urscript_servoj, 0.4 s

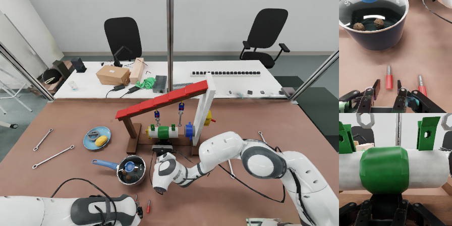R joints 26 66 46 -95 -133 92 132, 518 43 68, 96 -3 -28, -3 -100 0, 41. L joints -48 5 -29 -161 79 149 -152, 127 200 40, 50 -2 -87, -3 -100 1, 36. Camera 69 1 930, 63 0 -78, 0 -100 0
servoj([0.4480, 1.1554, 0.8053, -1.6497, -2.3161, 1.6035, 2.3117]) # right
rq_move(133) # right
servoj([-0.8410, 0.0847, -0.5024, -2.8101, 1.3818, 2.6020, -2.6450]) # left
rq_move(149) # left

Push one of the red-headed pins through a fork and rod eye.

rq_move(251) # right
servoj([-0.8308, 0.1741, -0.4766, -2.7687, 1.4370, 2.5912, -2.6854]) # left
